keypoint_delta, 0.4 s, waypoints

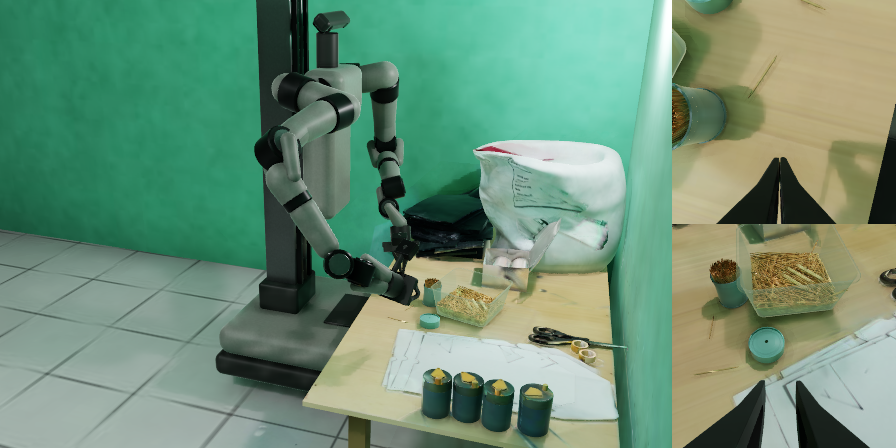R 184 710 1462, 58 52 63, 73 0 -68, 19. L 185 780 1725, 3 89 -46, -99 9 10, 1. Base. Camera 848, 0 34 94, 100 0 0

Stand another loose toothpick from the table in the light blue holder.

R500500500497500503503500497 L509496528529431417520431424 B500500500
